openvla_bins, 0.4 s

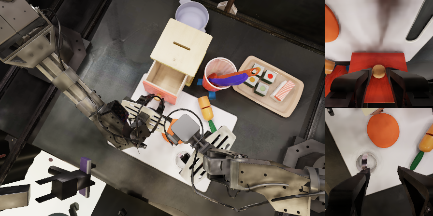R 86 109 562, -20 -1 98, 69 -71 14, 44. L -17 -29 668, 29 -45 84, -90 -43 8, 24. Camera 707, 0 -19 -98

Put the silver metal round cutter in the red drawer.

127 153 126 126 130 125 193 128 128 128 128 128 128 0
